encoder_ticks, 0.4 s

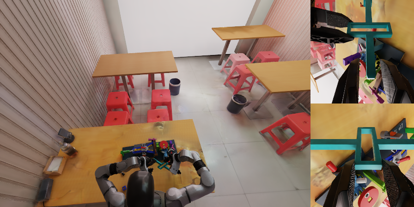R joints -67 -92 62 -3 11 -57 48, 225 -132 155, 7 63 -78, 33 72 61, 30. L joints -78 54 -53 -37 3 12 -60, 219 -48 184, 19 -69 -70, -19 68 -71, 24. Camera -74 -67 1085, 67 -2 -74, -6 -100 -3
1288,998,2756,2013,2171,1404,2594,30,1159,2662,1447,1624,2081,2180,1369,24

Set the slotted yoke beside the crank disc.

1347,951,2787,1983,2310,1524,2486,16,1228,2884,1472,1516,2062,2213,1318,36
